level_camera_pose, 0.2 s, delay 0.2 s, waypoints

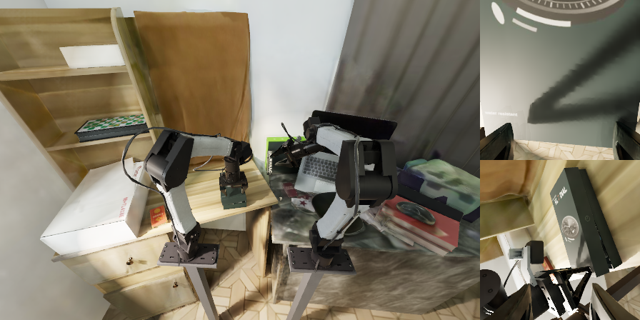R 137 435 622, -75 57 32, 50 82 -29, 41. L -44 564 562, 0 100 7, 99 -1 13, 69. Camera 652, -2 57 82, 100 3 0
R534609405425557532550582471041 L489641391500600507599499513069

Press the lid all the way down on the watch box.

R535607407426558535552582475043 L489644390500600507599500514070
